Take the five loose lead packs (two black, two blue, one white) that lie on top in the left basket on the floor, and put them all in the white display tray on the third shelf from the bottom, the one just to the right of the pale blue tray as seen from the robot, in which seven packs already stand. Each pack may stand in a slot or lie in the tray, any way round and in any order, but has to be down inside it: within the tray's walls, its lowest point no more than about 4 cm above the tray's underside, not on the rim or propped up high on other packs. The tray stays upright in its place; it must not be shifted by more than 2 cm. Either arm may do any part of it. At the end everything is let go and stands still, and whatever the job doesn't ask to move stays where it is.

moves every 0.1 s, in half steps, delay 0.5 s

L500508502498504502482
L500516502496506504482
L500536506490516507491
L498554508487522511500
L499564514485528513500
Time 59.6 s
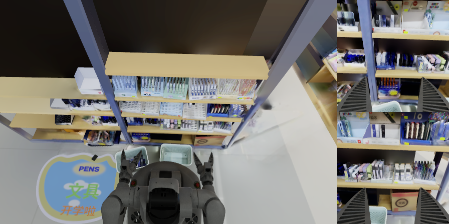C558 R563814360503537593600497498117e538764200 L434815364504535594600498497118e427762200

L501568516485530513500
L499570516485530515500
L499570516483530515500
L499568516483532515500
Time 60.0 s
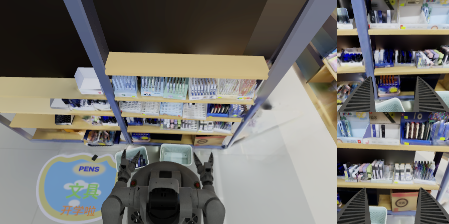C558 R563814360503537593600497498117e538764200 L433820364509539592599502490099e422765203

L497568516485532515500
L495568516485532517500
L493570516483530517500
L489568519483530517500
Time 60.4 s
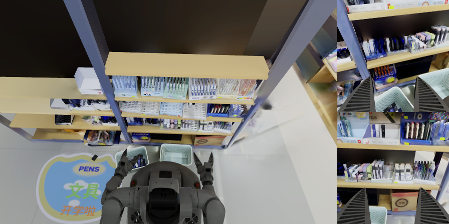C558 R563814360503537593600497498117e538764200 L432834366522551583595509469099e409773212

L491568517483532517500
L491568517485532519500
L489568519485530519500
L489566521485532517500
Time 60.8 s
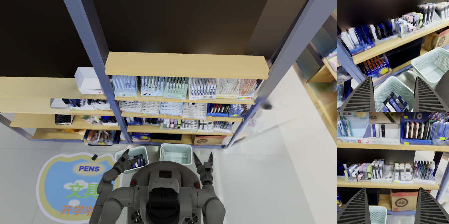C558 R563814360503537593600497498117e538764200 L432848369533563570584513448099e393776226

L487562523485532517500
L483560527487532519500
L484558529487530519500
L482556531487530517500
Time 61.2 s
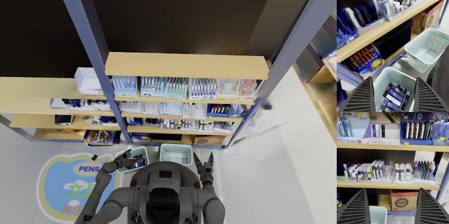C558 R563814360503537593600497498117e538764200 L431862371539575554570514430099e380775245

L482550537489530517500
L482522537497518510500
L486514537498514508500
L493530518493518510500
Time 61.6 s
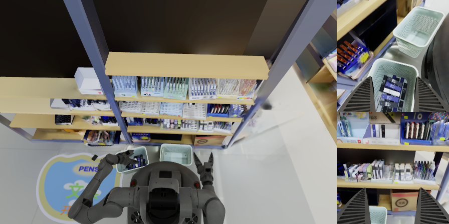C558 R563814360503537593600497498117e538764200 L431877371541585534551510414099e373773267

L495528522494516508500
L496510528498510504500
L499514516498508504500
L499516510496510504500
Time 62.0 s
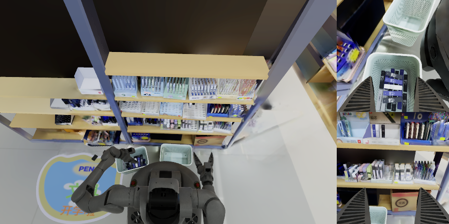C558 R563814360503537593600497498117e538764200 L429888374537590520534507406099e373773284

L500514508496510504500e508496534
L501510512498506502500e506492532
L497506514500504502500
L497506510500504502500
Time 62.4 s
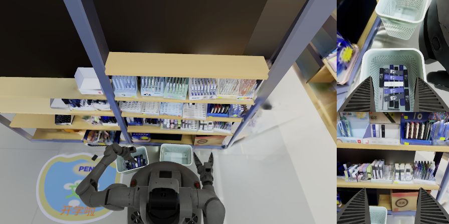C558 R563814360503537593600497498117e538764200 L427893376534593513525504403099e376774293

L498508506498506502500
L500510504496506502500
L500508506
L502504504
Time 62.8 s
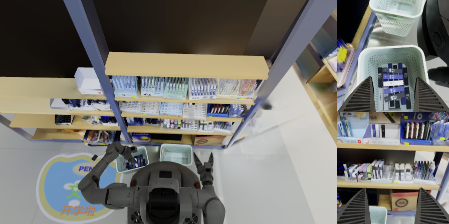C558 R563814360503537593600497498117e538764200 L428897377532594508520502402099e378775299

Le499490510
Le498490508
L496496506
L500496504
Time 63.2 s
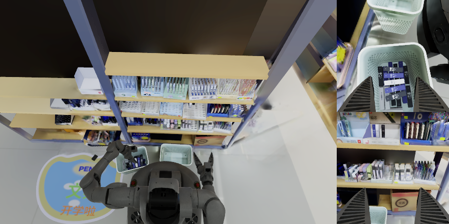C558 R563814360503537593600497498117e538764200 L427898378531595506517500401099e379775302

hold
hold
hold
hold
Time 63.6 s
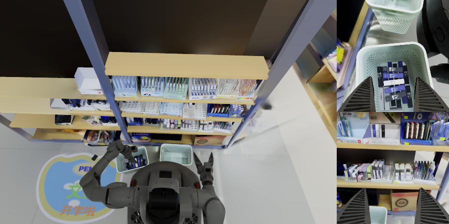C558 R563814360503537593600497498117e538764200 L427899378531595505516500401099e379774303

Le493476518
Le490452537
L487492515e488438547
L487490519e493436550
L487486523e495432552
L486478533506496500500e497424556
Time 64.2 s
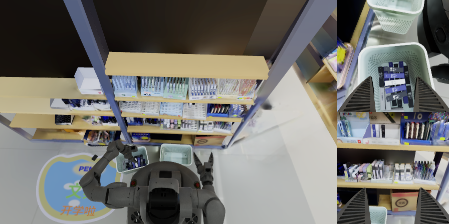C558 R563814360503537593600497498117e538764200 L428899377532595505516500401099e379773304

L484476535506494500500e501420560
L485484523504494500500e508416566
L486496503e518408579
L484498497e527396595
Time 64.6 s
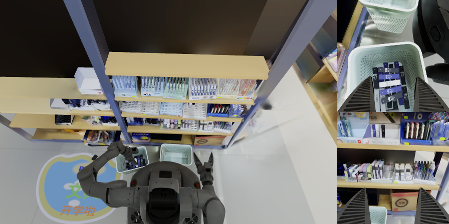C558 R563814360503537593600497498117e538764200 L429902374531595502514498401099e378765311

L478498499500494502500e533388600
L472498499500492502500e531392594
L466498500500492502500e529396589
L458498500500490504500e526400583
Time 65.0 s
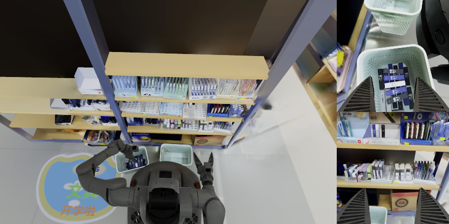C558 R563814360503537593600497498117e538764200 L429899378531595504513500401099e378760316

L452496501500490504500e524404575
L446496501500488504500e522406569
L442496501500488506500e519410563
L438494501500486506500e517414557
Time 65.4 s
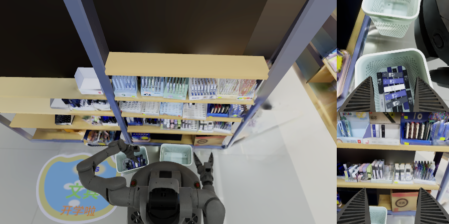C558 R563814360503537593600497498117e538764200 L433899378533594504511500401099e379758320

L436494501500486506500e515420551
L432494504500486506500e512424545
L430494504502486506500e510428540
L430494504502484506500e508432534
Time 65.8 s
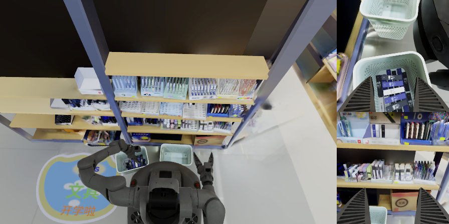C558 R563814360503537593600497498117e538764200 L435899378534594503510500400099e380756323

L438492507502488506500e505444528
L446492509502490506500
L454492508502490506500
L462502492498490504500
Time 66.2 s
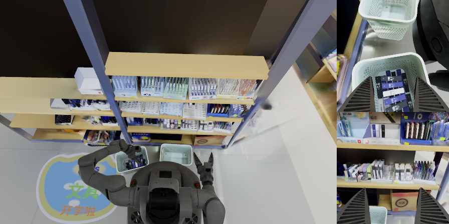C558 R563814360503537593600497498117e538764200 L435900377534594503510499400099e381753326

L461510480496490504500
L461510478496492504500
L463510478496492504500
L463510480496490504500
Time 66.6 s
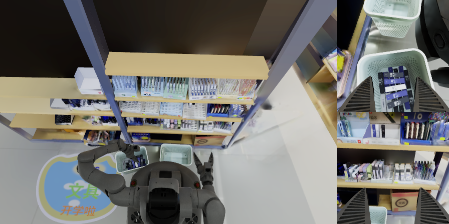C558 R563814360503537593600497498117e538764200 L432898380533594505512501401099e382748329

L471512478496494502500
L479512475
L489508483
L493506490
L496504492
